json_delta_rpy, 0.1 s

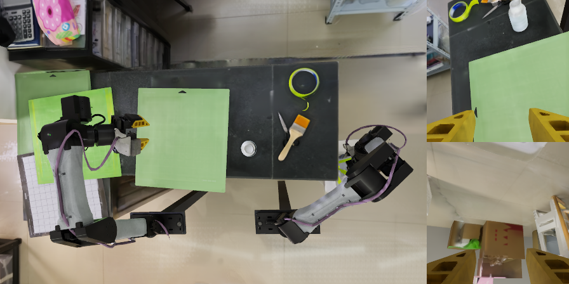R 118 -525 -189, -62 -16 -77, 29 -96 -4, 41. L 324 150 243, 2 -73 -69, -94 23 -27, 42. Camera 289 -211 1055, -1 20 -98, -6 -98 -20

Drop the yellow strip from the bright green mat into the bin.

{"right": {"position": {"x": -3.3, "y": -1.9, "z": 3.3}, "rotation": {"roll": 0.7, "pitch": -1.8, "yaw": 0.0}, "grip": 0.44}}
